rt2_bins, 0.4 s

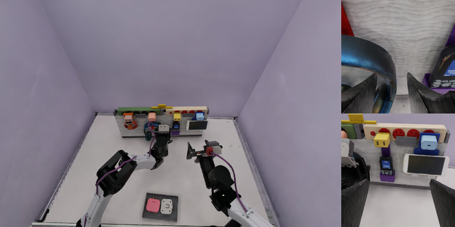R 330 -164 294, 97 19 15, 19 -98 -1, 83. L 523 13 143, 100 6 2, 6 -100 0, 41. Camera -46 -24 880, 69 -1 -72, 1 -100 3

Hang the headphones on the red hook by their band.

0 128 128 128 128 128 128 13 126 128 128 127 127 128 125
